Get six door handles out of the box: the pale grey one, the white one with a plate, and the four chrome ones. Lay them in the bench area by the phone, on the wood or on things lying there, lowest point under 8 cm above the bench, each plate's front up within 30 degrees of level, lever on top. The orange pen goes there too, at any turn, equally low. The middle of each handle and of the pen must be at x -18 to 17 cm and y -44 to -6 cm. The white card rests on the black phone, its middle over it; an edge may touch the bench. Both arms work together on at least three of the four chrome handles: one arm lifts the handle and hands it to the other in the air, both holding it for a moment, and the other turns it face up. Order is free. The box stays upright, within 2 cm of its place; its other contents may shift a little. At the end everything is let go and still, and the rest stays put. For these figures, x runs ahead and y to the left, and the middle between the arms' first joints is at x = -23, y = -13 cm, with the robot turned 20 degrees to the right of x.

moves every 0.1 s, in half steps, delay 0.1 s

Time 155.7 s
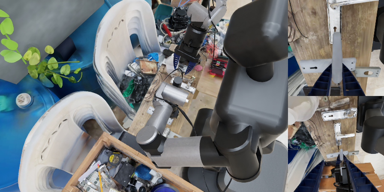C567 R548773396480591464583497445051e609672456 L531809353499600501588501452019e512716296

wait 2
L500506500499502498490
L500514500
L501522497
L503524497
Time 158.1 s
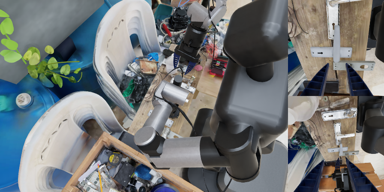C567 R548773396480591464583497445051e609672456 L530800350499600500590501455038e508711292

L450422452503476509508
L440426442504472511511
L434430438502470512507
L431432439504468511508
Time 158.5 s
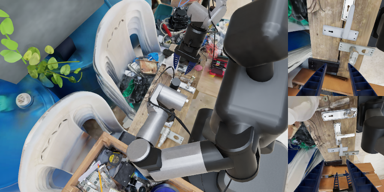C567 R548773396480591464583497445051e609672456 L518786338491600500596508474052e504702279

L431432441506468511505
L427432441506470511500
L423434442506470511500
L422434444506470513500
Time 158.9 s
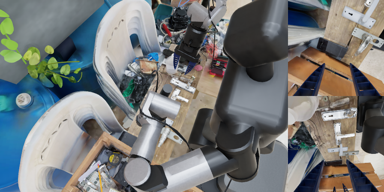C567 R548773396480591464583497445051e609672456 L504772325484599500599516497056e503691264

L422434446508472512500
L422434444508472510500
L421434442506470511500
L423438448506472513500
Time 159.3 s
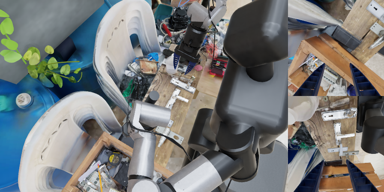C567 R548773396480591464583497445051e609672456 L489759313477597500596522518056e507680251

L428440451508474510500
L439448457507476508500
L447456463505480509500
L473476482502490506500
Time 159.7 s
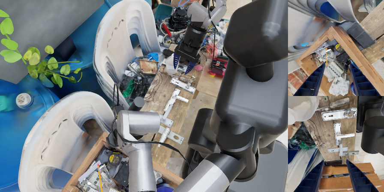C567 R548773396480591464583497445051e609672456 L476749304471596500590527535056e511673244

L490490495
hold
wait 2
L489514498503496501500e501506497
L464552487508482504500e502520495
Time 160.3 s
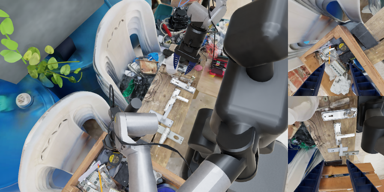C567 R548773396480591464583497445051e609672456 L474749304469595500588528537056e512673242

L444604466513470506500e505538490
L441640440511466509500e510552486
L458650419507468508500e514554485
L481634420504478505500e516546484
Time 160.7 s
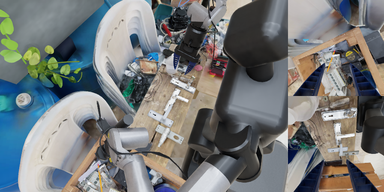C567 R548773396480591464583497445051e609672456 L461772295461592502575530558056e514680241

L499590441501488502500e513530489
L505540471e506512494
L502510495
hold
